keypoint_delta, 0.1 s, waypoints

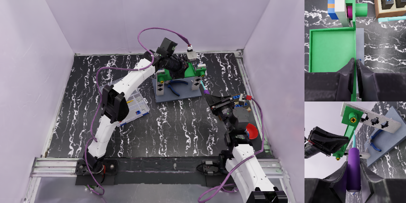R 247 746 466, -23 9 97, 38 92 0, 22. L 140 747 598, 78 61 15, 16 3 -99, 3. Camera 939, -2 86 51, 100 2 0

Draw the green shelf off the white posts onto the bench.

R501496502518515502502474502 L500498501500499504501500495
